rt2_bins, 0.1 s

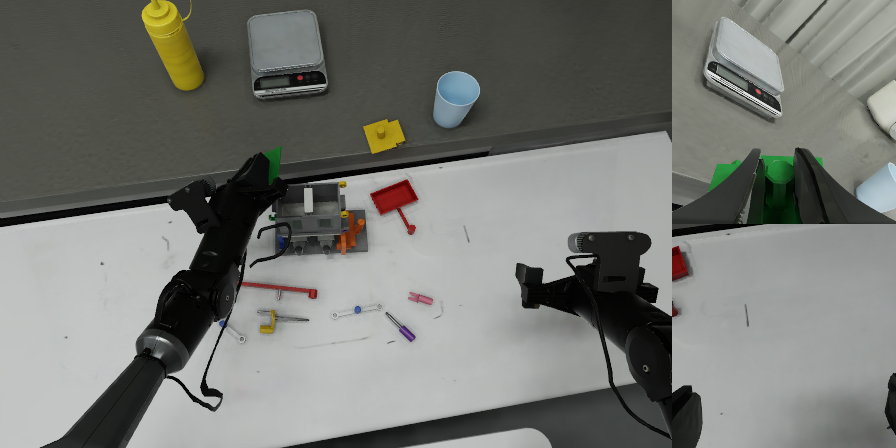R 287 -336 200, 60 -9 -80, -14 -99 0, 98. L 504 71 227, 92 -34 -21, -14 -76 63, 14. Camera 161 1 794, 38 -5 -92, -14 -99 0

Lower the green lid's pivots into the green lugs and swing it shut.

0 128 128 128 128 128 128 1 126 127 128 126 129 130 255
